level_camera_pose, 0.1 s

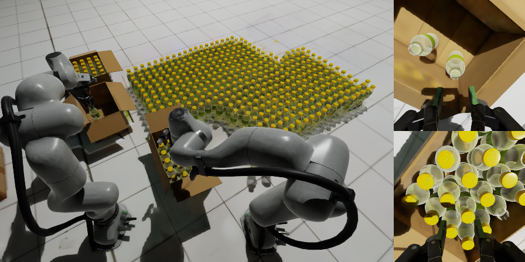R -64 864 476, 0 100 3, 35 -3 94, 46. L -647 841 811, 1 100 3, 92 0 -39, 43. Camera 1104, 0 80 59, 100 0 0
R484716369500600503535497594046 L338710453501600503592500461043

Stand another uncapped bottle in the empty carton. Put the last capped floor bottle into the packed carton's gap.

R498713367500600500530500595046 L353702445500600500589500454042
